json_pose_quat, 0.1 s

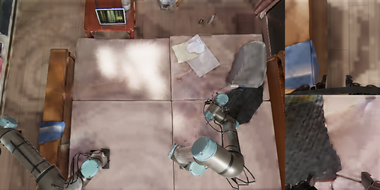R 469 -585 60, 4 -26 -97, -13 96 -26, 88. L 240 835 296, 0 -9 -100, 2 100 -9, 40. Camera 309 24 1387, 16 -1 -99, 0 -100 1
{"right": {"position": [0.469, -0.585, 0.060], "rotation": [0.011, -0.068, 0.989, -0.131], "gripper": 0.088}, "left": {"position": [0.240, 0.835, 0.296], "rotation": [0.002, -0.009, -0.999, 0.043], "gripper": 0.040}}

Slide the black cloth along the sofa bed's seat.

{"right": {"position": [0.469, -0.585, 0.057], "rotation": [0.010, -0.068, 0.989, -0.130], "gripper": 0.047}}
